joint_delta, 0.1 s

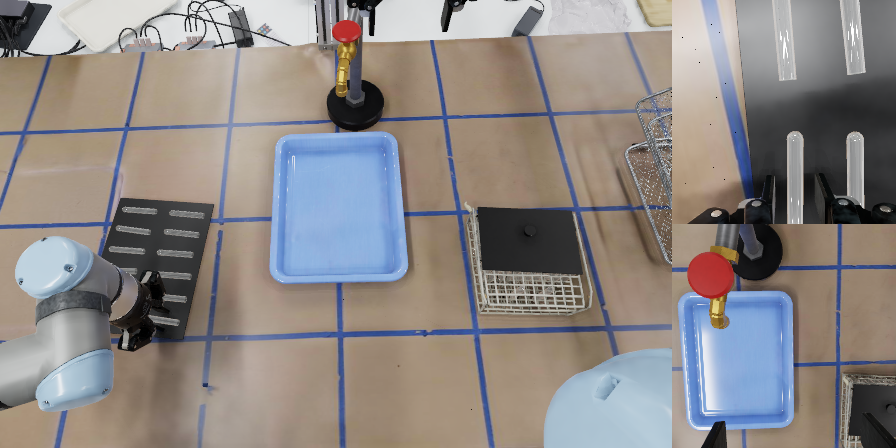R joints 103 -65 49 -75 -91 12, 620 -103 406, 0 0 -100, 1 -100 0, 88. L joints -75 -90 -146 -34 90 -65, 347 330 21, 0 -1 -100, 99 -17 0, 31. Camera 176 -17 806, 41 2 -91, -2 -100 -3

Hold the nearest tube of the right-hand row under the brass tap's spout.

L501496498506499501499
